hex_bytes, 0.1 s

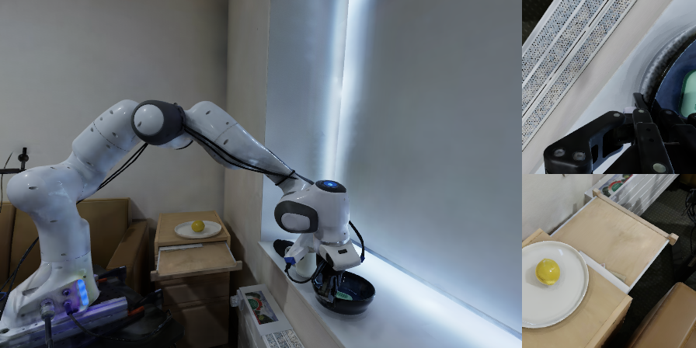R 205 434 659, 12 97 19, 55 -23 81, 8. Camera 568, 0 13 99, 100 -2 0

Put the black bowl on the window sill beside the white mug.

800800800800800800FFD
